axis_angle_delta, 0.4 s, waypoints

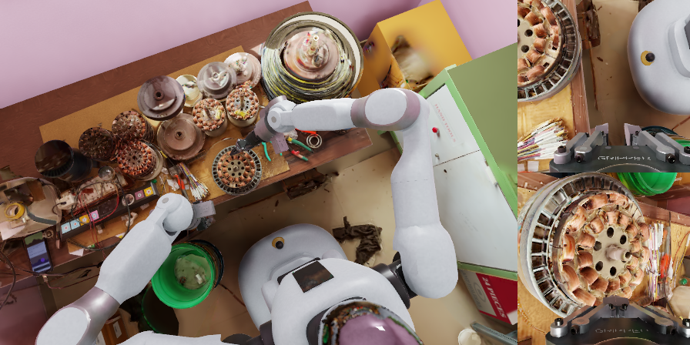R 513 29 497, 6 65 -76, -2 76 65, 0. L 345 187 524, -6 -19 -98, -98 21 2, 20. Camera 231 59 1735, 14 -7 -99, -44 -90 0

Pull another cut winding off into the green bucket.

right position: -0.2 -0.3 -0.6; rotation: -0.99 0.11 -0.04 0.8
left position: 2.2 -4.3 1.6; rotation: -0.74 -0.01 0.67 2.6; gripper: 1.9
